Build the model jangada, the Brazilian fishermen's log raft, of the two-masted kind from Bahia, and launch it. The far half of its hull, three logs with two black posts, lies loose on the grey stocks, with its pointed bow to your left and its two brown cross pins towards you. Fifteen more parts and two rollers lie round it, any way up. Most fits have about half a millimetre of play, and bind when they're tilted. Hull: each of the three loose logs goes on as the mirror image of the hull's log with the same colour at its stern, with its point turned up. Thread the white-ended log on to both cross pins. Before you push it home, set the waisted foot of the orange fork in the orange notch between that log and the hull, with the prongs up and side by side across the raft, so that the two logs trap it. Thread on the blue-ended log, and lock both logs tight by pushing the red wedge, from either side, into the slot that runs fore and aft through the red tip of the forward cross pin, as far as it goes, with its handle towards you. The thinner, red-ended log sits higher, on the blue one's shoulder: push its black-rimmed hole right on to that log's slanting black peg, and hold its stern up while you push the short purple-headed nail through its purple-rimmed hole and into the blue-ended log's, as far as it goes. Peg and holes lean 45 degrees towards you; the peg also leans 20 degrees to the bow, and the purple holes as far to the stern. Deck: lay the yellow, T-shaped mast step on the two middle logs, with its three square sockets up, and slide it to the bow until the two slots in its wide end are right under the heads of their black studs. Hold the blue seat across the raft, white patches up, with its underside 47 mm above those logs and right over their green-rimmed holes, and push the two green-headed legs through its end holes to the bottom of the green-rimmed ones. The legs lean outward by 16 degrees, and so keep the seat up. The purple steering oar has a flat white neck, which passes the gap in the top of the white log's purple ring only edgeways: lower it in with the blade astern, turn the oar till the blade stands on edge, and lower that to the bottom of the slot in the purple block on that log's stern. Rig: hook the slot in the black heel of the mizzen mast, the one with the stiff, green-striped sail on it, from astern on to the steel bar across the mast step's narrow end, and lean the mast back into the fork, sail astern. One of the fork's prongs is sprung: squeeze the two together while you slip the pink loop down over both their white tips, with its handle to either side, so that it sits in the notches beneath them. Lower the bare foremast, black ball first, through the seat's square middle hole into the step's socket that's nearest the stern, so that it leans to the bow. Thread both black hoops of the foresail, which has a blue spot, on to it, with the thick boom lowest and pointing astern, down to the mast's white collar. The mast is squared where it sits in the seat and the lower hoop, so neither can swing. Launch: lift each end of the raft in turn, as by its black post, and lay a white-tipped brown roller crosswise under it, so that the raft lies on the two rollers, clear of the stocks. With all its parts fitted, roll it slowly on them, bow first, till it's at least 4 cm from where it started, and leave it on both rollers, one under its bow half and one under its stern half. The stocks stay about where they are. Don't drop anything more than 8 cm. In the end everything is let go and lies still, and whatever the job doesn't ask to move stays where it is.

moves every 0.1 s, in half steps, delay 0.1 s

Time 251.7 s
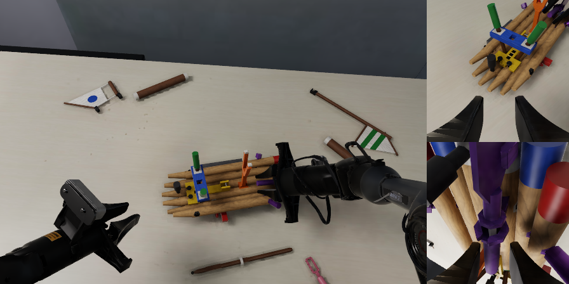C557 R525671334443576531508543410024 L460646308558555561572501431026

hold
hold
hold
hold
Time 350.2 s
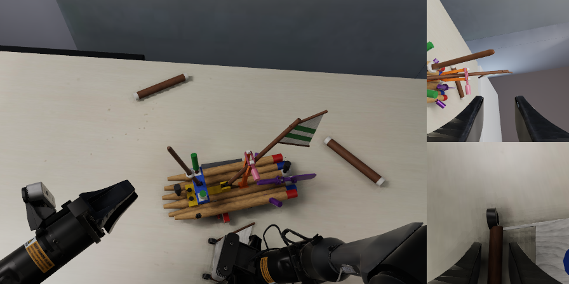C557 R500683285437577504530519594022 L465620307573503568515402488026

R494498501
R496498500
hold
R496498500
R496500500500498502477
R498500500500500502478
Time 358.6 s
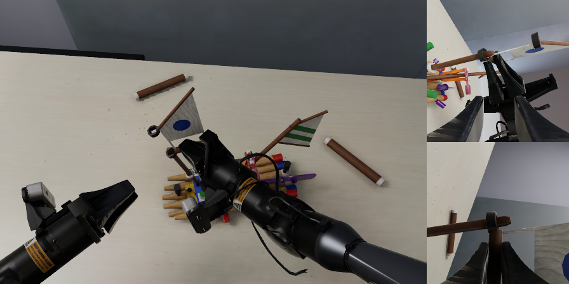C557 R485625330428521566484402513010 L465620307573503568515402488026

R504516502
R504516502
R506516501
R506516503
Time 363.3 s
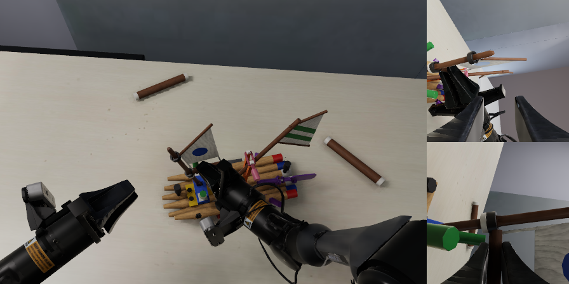C557 R491646331429519568484402510011 L465620307573503568515402488026

R498504496
R498504498
hold
hold
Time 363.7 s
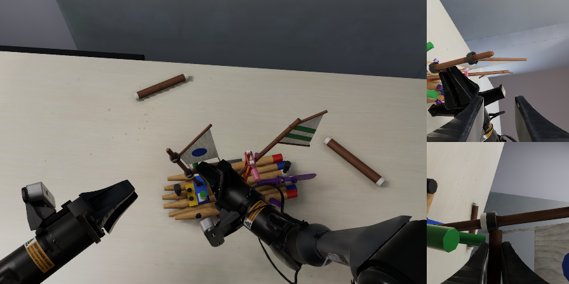C557 R491646331429519568483402510011 L465620307573503568515402488026

R500502500498500500514
R500502500498500500512
R500502500498500500506
hold
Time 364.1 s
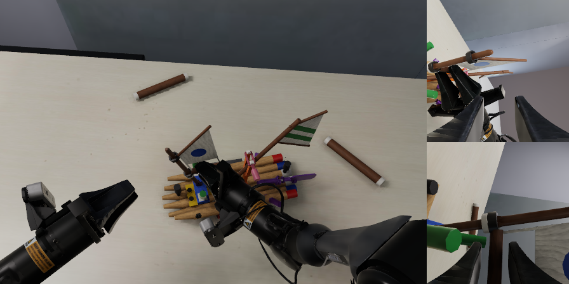C557 R491647331429519567483402510022 L465620307573503568515402488026

hold
hold
hold
hold
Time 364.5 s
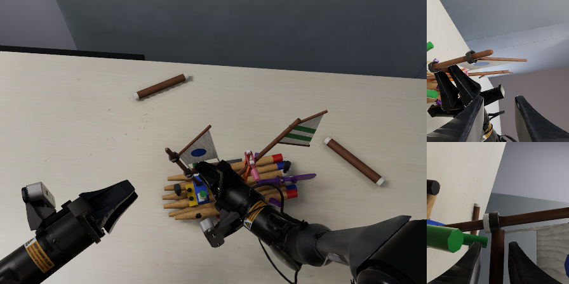C557 R491647331429520567483402511022 L465620307573503568515402488026

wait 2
R502490498 L492516537503488526510
R504480496502500504500 L483532572505476552510
R520478480 L472550601504470576511
R535476464 L467560612501472586506
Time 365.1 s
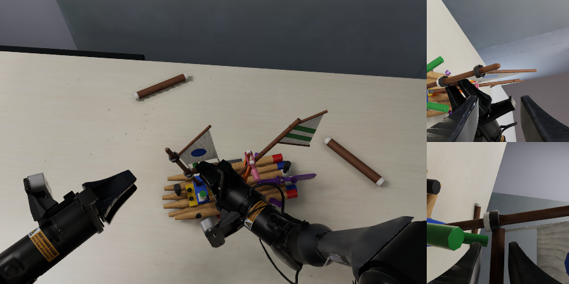C557 R492647331429520568483402512022 L464622314567512573531406488037

R541480446485494514500 L462566618493478589505
R540480434470490525500 L462566620489484592500
R529488429453486533508 L462566618485490590500
R515494450464490524508 L468548582486498564500
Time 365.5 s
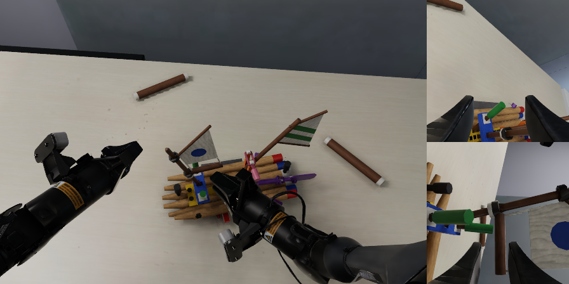C557 R499645322426522564490403522024 L460630333544542579572431496043

R511504449458488524500 L466552584482504564500
R514516444448490523506 L467550588478510559500
R517524432434488527506 L466554600474516561500
R515532426428490523506 L467554596473522553500
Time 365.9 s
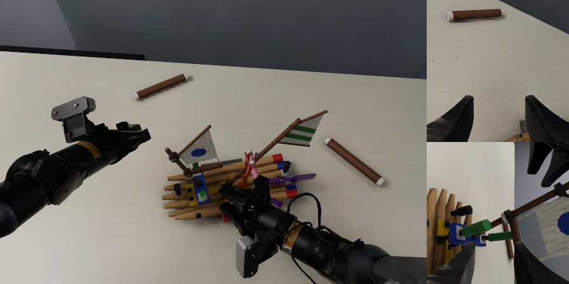C557 R502647314420527553501412547033 L455638349527562574592461499043

R517538426426490520500 L467552594472526543500
R517546426423492514500 L469552592473532535500
R517548428421494510500 L471552589475538527500
R515554430420496504500 L473552589480544518500
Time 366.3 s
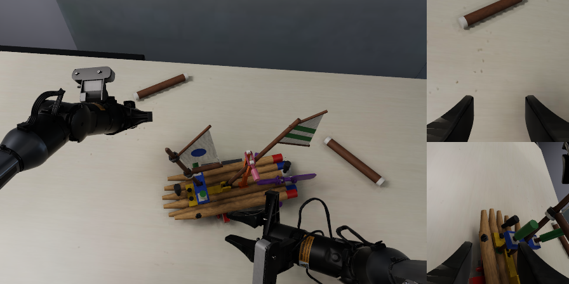C557 R505654300414539533507444583037 L450646367520579558598485485043

R515562434420496500500 L473550587483548512500
R501566450433496497500 L475548589490554505500
R485562467449498497500 L475546589494558501500
R483538488474498497500 L477544589505564493500
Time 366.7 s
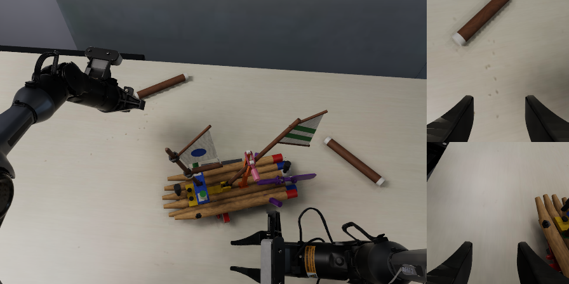C557 R506665291414549515506482598037 L446654384532583546590488459043

R488516497490498499500 L479544587513566489500
R494502503 L479542587525570485500
R496500502 L481540588535572484500
R496500502 L492550579539562484500
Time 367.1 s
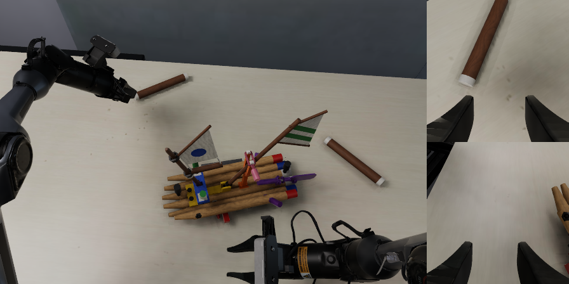C557 R505667290415551512506487599037 L443660398550577540571490430043

R496500502 L503560570541554484500
R496498502 L508544539525534489500
R496498502 L507522513511518493500
R498498502 L502502500502506496500
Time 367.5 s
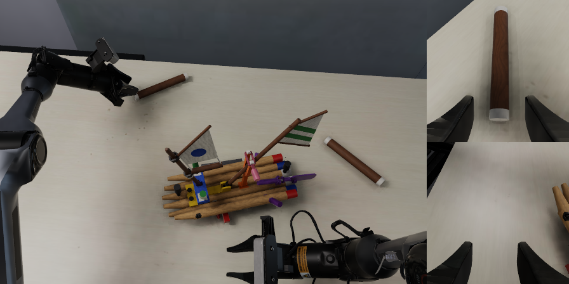C557 R505667290415551511505487599037 L443670409566566538549502413043

L500492498
L498496496
L498500496
L496502496
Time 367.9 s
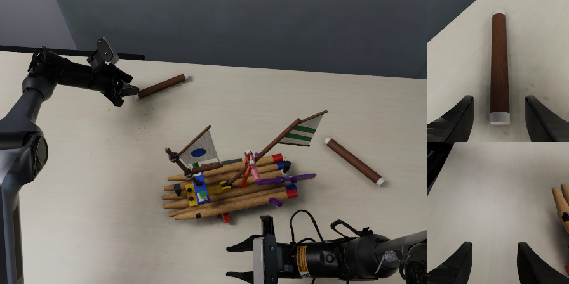C557 R505667290415551511505487599037 L444669409566565538548502412043

L496502498
L498502498
hold
hold
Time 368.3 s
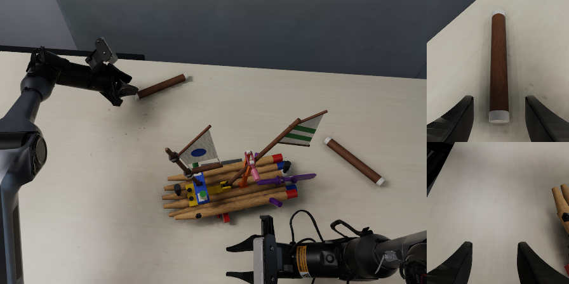C557 R505667290414551511505487599037 L443669409567564537548501412043

hold
L504506502
L511508505502498500500
L515520511
L522530514
L523542514
L524540516
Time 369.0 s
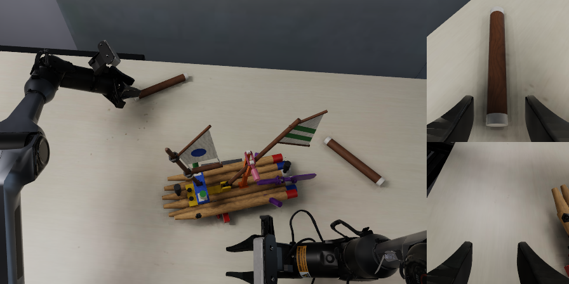C557 R505667290414550511505487599037 L445672409568564537548500412043

L522528516
L518518516
L516514517
L514512515
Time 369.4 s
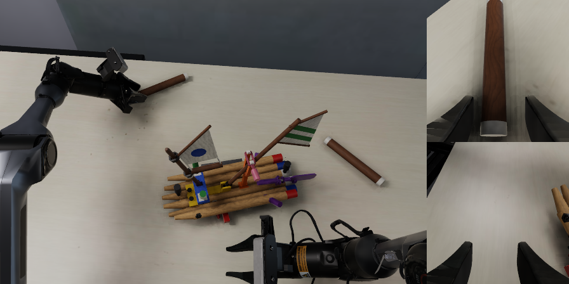C557 R505667290414550511505487599037 L447678410568564536548499412043

L513512513
L515512513
L513508511
L509502507502500500500
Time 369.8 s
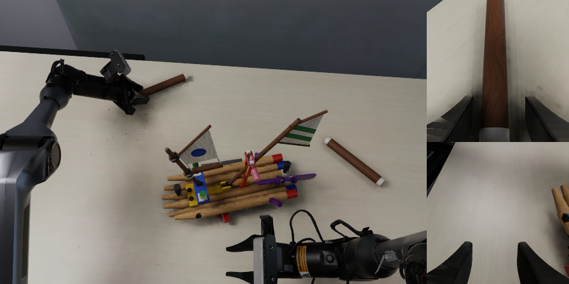C557 R505667290414550511505487599037 L449681411567564536548500412043

L502498504
L502496504
L501496506
L500496504
